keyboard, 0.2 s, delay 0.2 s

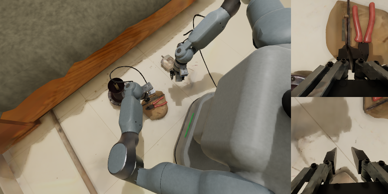R 214 936 421, 0 100 -5, -99 0 -11, 30. L 29 953 282, 31 94 16, 46 0 -89, 5. Camera 1056, 0 96 29, 100 0 0

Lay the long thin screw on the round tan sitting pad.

R> d1 r1 s1 L> a1 f7 w2 q3 l1 x5
